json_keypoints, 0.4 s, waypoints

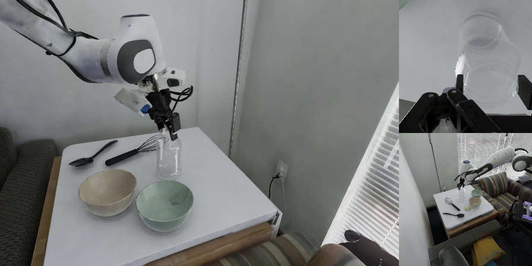R 818 67 161, 23 -6 -97, 26 97 0, 64. Camera 324 -347 498, 76 46 -46, 54 -84 5
{"arm": {"points": [789.8, 74.6, 277.2, 807.2, 26.6, 160.8, 828.7, 107.4, 160.7]}}

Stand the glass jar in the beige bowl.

{"arm": {"points": [790.2, 75.9, 278.7, 814.3, 48.5, 162.7, 824.7, 87.5, 162.6]}}
